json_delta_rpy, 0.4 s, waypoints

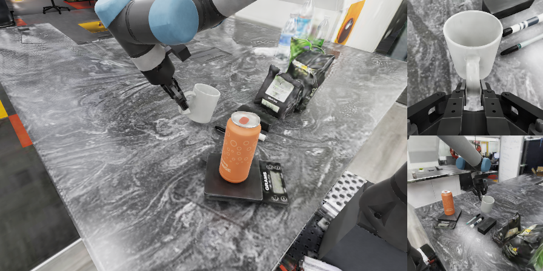R 570 46 81, -19 -43 -88, -91 41 -1, 17. Camera 210 454 427, 42 -63 -65, -80 -59 5

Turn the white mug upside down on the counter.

{"arm": {"position": {"x": -13.3, "y": -29.8, "z": 35.3}, "rotation": {"roll": 21.8, "pitch": -9.6, "yaw": 0.0}, "grip": 0.01}}
